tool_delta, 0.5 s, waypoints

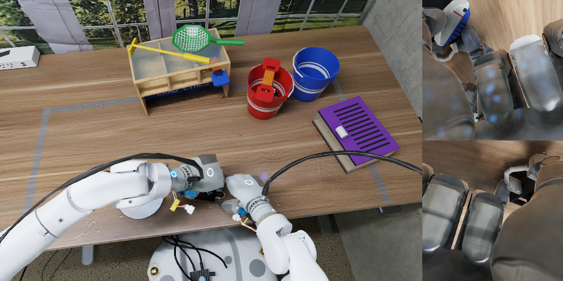R 24 762 223, -30 95 4, -15 0 -99, 26, tips -56 -144 233, -53 -180 234, -23 -143 136, -2 -144 133, 17 -150 125. L -23 727 241, -22 92 32, 81 -1 59, 17, tips -75 149 217, -75 176 218, -45 148 126, -24 151 123, -4 157 116. Camera 772, 0 89 47, 100 1 0

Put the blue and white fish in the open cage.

R501499500501500500474t500500500i500500500 L492500515499500502510t498496501i499503501
